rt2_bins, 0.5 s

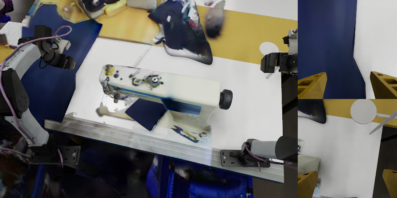R 271 -457 320, 47 -1 -88, -1 -100 1, 94. L 412 409 107, 32 -9 -94, -24 -97 1, 62. Camera -154 -18 955, 42 2 -91, 2 -100 -1

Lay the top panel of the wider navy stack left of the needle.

0 128 128 128 128 128 128 0 151 119 99 129 129 123 91
